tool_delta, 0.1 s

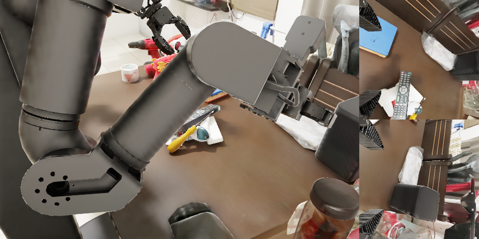R 261 325 512, 56 58 59, 72 3 -70, 105. L 11 352 979, 63 75 -21, -53 22 -82, 105. Camera 598, 0 56 83, 100 1 0

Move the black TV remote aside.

L513526512488492512500
